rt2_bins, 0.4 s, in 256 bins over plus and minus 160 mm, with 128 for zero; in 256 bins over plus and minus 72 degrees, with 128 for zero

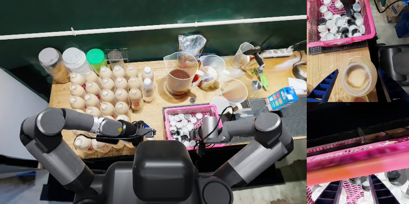R 264 -269 33, 8 -1 -100, 12 99 0, 46. L 236 15 168, -3 -60 -80, -100 4 0, 81. Camera 37 -1 1144, 38 -1 -92, -2 -100 0

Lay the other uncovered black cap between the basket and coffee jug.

0 128 128 129 128 128 128 255 128 128 128 128 128 128 181
